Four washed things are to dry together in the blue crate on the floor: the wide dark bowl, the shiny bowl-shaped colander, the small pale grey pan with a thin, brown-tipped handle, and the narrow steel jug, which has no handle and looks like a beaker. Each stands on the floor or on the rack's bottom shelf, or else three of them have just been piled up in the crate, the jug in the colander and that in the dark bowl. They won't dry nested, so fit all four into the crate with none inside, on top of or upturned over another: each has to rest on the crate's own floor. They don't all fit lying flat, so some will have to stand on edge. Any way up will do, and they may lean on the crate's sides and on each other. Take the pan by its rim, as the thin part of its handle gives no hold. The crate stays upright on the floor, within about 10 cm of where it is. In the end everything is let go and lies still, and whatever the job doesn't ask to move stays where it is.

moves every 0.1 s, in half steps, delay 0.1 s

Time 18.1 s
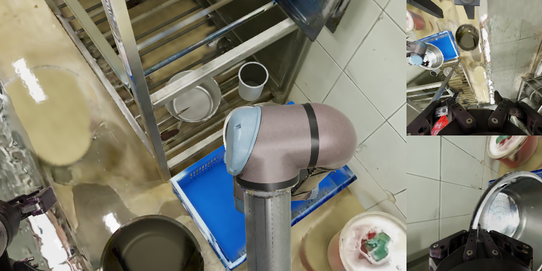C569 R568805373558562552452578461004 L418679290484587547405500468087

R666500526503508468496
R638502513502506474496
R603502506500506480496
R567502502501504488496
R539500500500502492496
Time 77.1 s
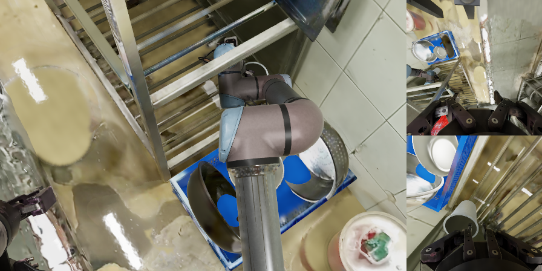C569 R532845446522591534410505544030 L418679290484587547405500468087

R503504505
R502504500
R502506498
R500504498
hold
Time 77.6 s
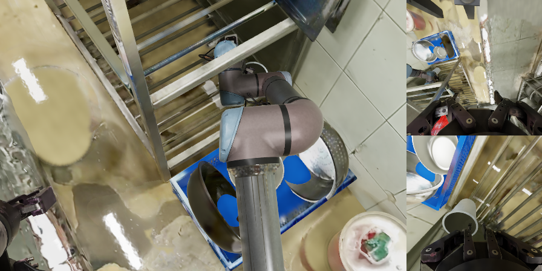C569 R532845448522591534410505544030 L418679290484587547405500468087

hold
hold
hold
R502510500502500500510
R503518503502500500510
R505526505500500500510
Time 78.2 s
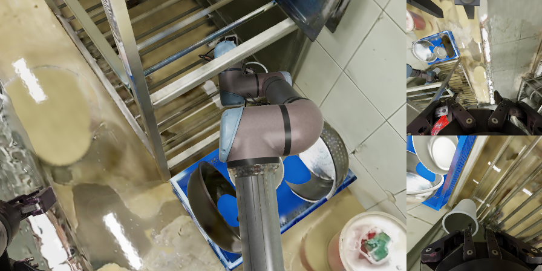C569 R532846448522591534410505544030 L418679290484587547405500468087

R507530506500500500510
R507528508500500500505
R507528508
R505524507
R505522507
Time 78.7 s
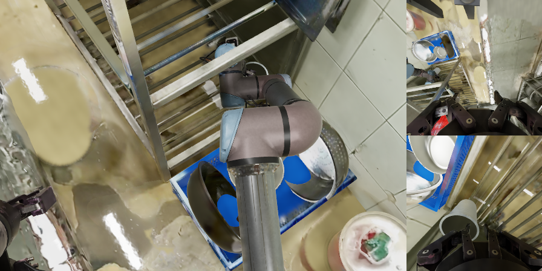C569 R533850448522591534410505544040 L418679290484587547405500468087

R505518505
R503518505
R503516505
R503514505
R503514505
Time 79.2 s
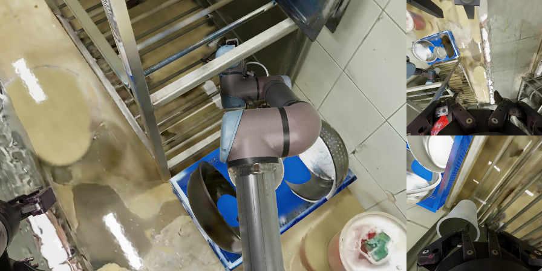C569 R534853449522591534410505544040 L418679290484587547405500468087

R503512505
R503512505
R503510505
R501508504
R501508504
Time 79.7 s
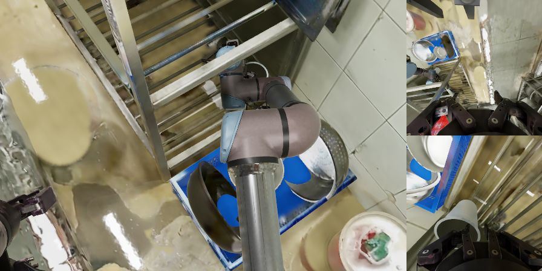C569 R534855449522591534410505544040 L418679290484587547405500468087

R502508502
R502508502
R502508502
R501506504
R501506504
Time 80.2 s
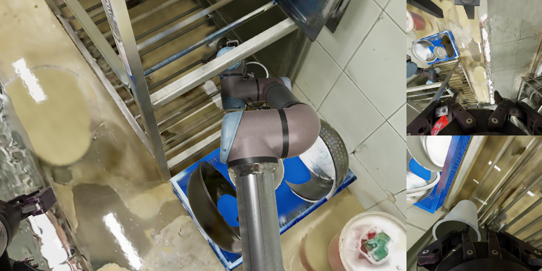C569 R535857450522591534410505544040 L418679290484587547405500468087

R501506504
R502506502
R503508503
R502506502
R502504502
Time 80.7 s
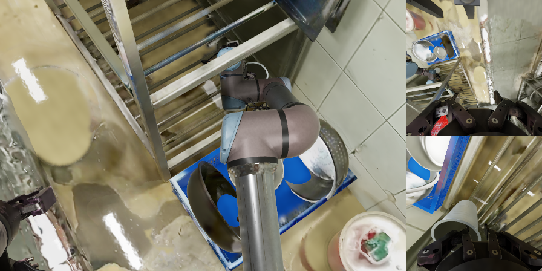C569 R535858450522591534410505544040 L418679290484587547405500468087

hold
hold
hold
hold
R500498500500500500460
R500498500500500500460
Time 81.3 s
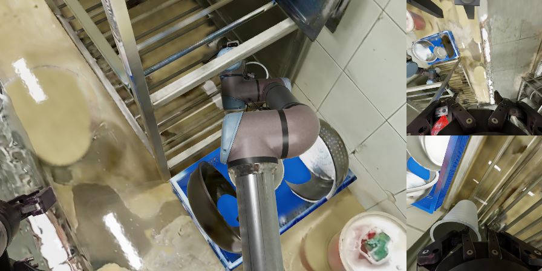C569 R535858450522591534410505544040 L418679290484587547405500468087

R500498500500500500460
R500496500
R500496500500500500468
R498496500500500500483
R498496498500500500493
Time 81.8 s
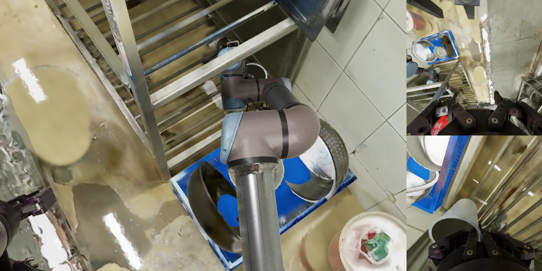C569 R535858450522591534410505544008 L418679290484587547405500468087

R498494500500500500493
R498482500500500500493
R500472502
R500464500
R500458500
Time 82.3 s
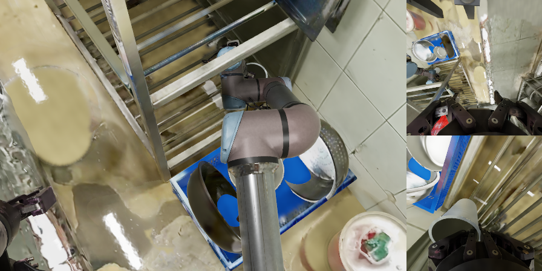C569 R535856450522591534410505544008 L418679290484587547405500468087

R500454500
R500456500
R500468500
R500480500
R500490500
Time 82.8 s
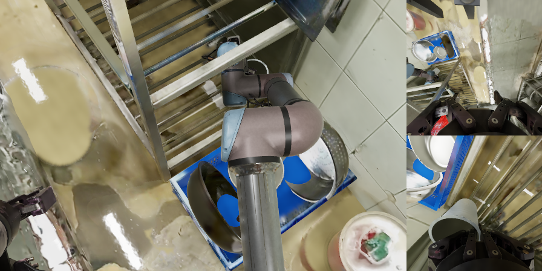C569 R535850450522591534410505544008 L418679290484587547405500468087

R500496500
hold
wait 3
R501500496
R505500485500504500493
R513496466500512502492
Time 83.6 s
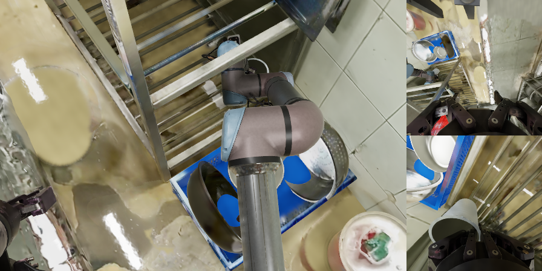C569 R535849450522591534410505544008 L418679290484587547405500468087

R523490442500520502493
R533486415499528504493
R543480387499536504493
R549474357497544505493
R558468328497550505493
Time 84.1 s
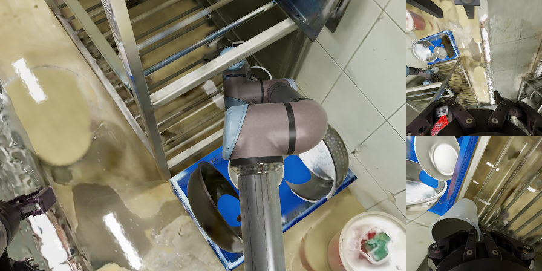C569 R538848440524592531416504554008 L418679290484587547405500468087

R561460300497554505493
R565454277497558503493
R565446254499562504493
R550456306500548502492
R549452294500550502492
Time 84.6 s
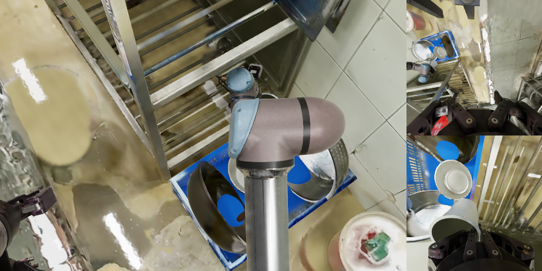C569 R547842410529593522434504575008 L418679290484587547405500468087

R548446279500550500493
R550438251500554500492
R539450300500544500493
R538446287500546498492
R535442282500546498493
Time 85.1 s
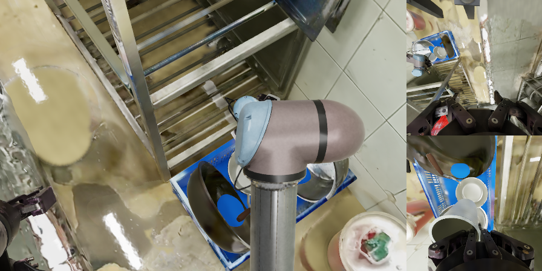C569 R554834378534593513455504589008 L418679290484587547405500468087

R536438266503548497493
R535434264503546497493
R531438273503544497492
R527444299503538497493
R519452334501532496493
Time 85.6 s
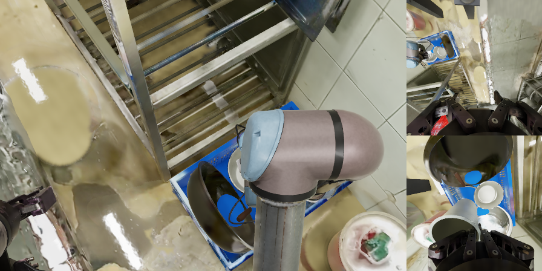C569 R559825344537593506477503597008 L418679290484587547405500468087

R514464378500522498493
R509476422500514498493
R505486456500508498493
R503494478
R502498490
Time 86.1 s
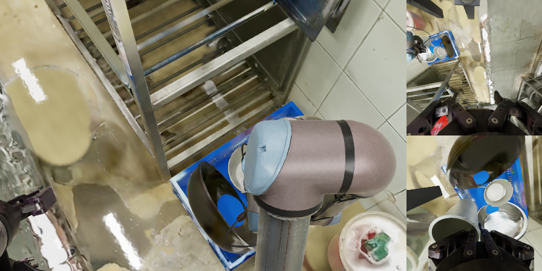C569 R561820327539592502489503599008 L418679290484587547405500468087

R501500494
hold
hold
hold
hold
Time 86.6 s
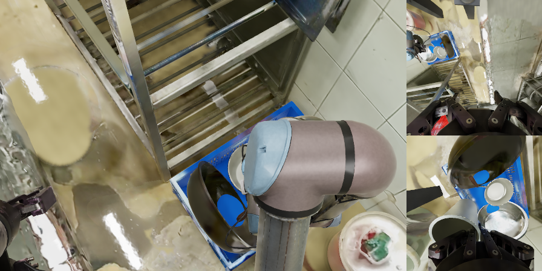C569 R561820326539592502489503599008 L418679290484587547405500468087

hold
R503508507
R507530524500502502493
R516564548500504502493
R529606574500506502493
R539650592500510502493
R551690597500512500493
R556722592500512500493
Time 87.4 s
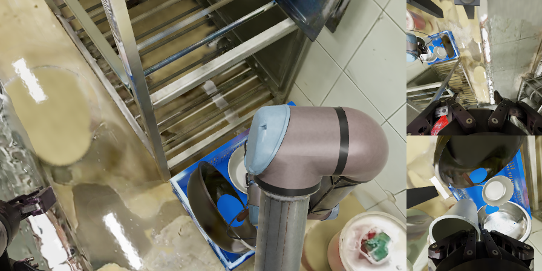C569 R564831334539592500492503600008 L418679290484587547405500468087

R559744576500512500493
R548692551500510500493
R546692532500510500493
R541682517500508500493
R538672506500508502493
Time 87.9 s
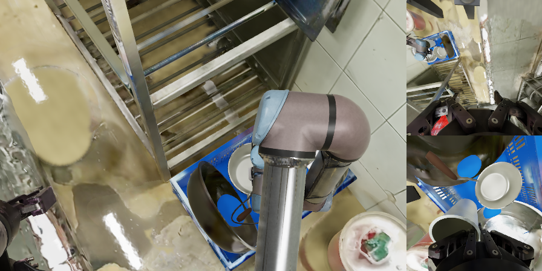C569 R572862344539592498498503600008 L418679290484587547405500468087

R531640500500506502493
R521596498
R513558499
R506530499
R504514501
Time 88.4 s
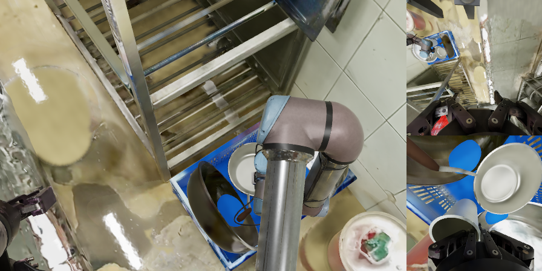C569 R576881345538592497501503600008 L418679290484587547405500468087

R502506500
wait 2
R500494500
R500494500
R500494500
R500494502
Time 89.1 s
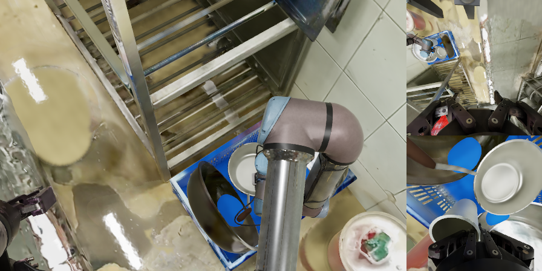C569 R576883344538593497501503600008 L418679290484587547405500468087

hold
hold
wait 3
R500512500
R500520500
R500528500
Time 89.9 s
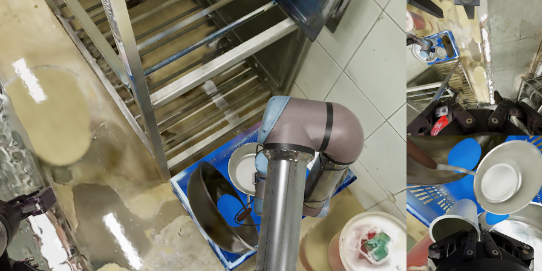C569 R576882345538593497501503600008 L418679290484587547405500468087

R498532498
R500532498
R500530498
R500528498
R500526498
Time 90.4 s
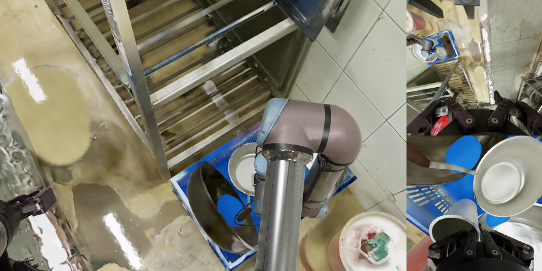C569 R576886345538593497501503600008 L418679290484587547405500468087

R500524498
R500520498
R500518498
R500518498
R500516500
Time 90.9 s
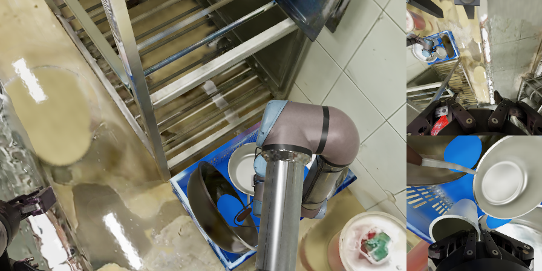C569 R576889345538593497501503600008 L418679290484587547405500468087

R500516500
R500514500
R500512498
R500512498
R500512498
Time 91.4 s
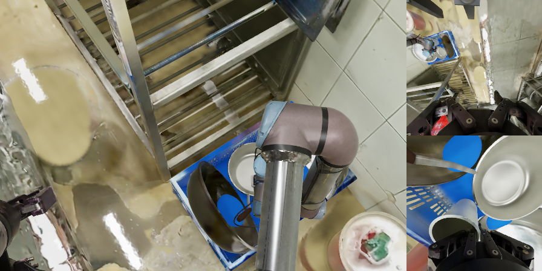C569 R576891345538593497501503600008 L418679290484587547405500468087

R500510498
R500510498
R500510498
R500510498
R500512498
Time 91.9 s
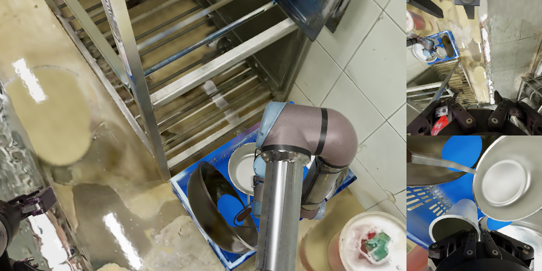C569 R576892345538593497501503600008 L418679290484587547405500468087

R500512498
R500510498
R500508498
R500506498
R500504500
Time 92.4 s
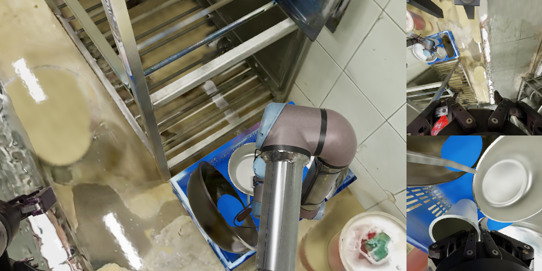C569 R576894345538593497501503600008 L418679290484587547405500468087

hold
hold
hold
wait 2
R500500500498500498523
R498498500498500498523
